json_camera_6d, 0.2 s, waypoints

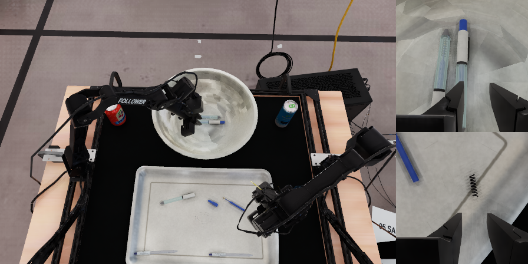R 237 261 960, -10 24 97, 81 -55 21, 22. L 7 -46 1098, 64 34 69, -1 90 -44, 21. Camera 1024, 0 -43 -90
{"right": {"position": [0.237, 0.261, 0.960], "rotation": [-0.578, -0.804, 0.139, 0.810, -0.546, 0.213], "gripper": 0.022}, "left": {"position": [0.007, -0.046, 1.098], "rotation": [0.770, -0.278, -0.575, -0.006, 0.897, -0.442], "gripper": 0.021}}

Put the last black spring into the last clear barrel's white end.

{"right": {"position": [0.237, 0.261, 0.960], "rotation": [-0.578, -0.804, 0.138, 0.811, -0.545, 0.214], "gripper": 0.023}, "left": {"position": [0.013, -0.015, 1.008], "rotation": [0.781, -0.303, -0.546, 0.041, 0.897, -0.439], "gripper": 0.021}}
